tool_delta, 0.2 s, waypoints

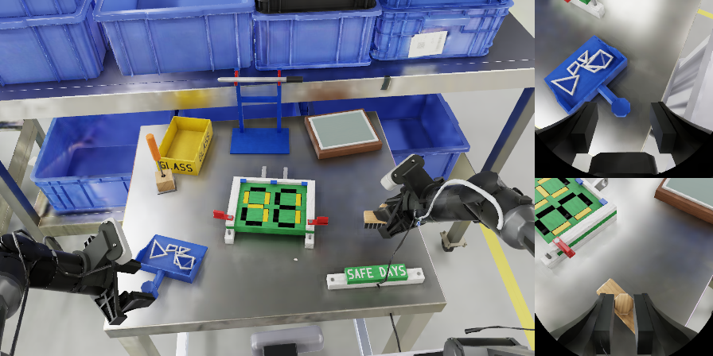R 211 648 496, -40 76 52, 75 -5 66, 18. L -229 672 359, 51 81 30, 48 2 -88, 56. Camera 736, -1 75 67, 100 2 0

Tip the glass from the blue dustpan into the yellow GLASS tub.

R486492523504499504482 L500500500500500500499
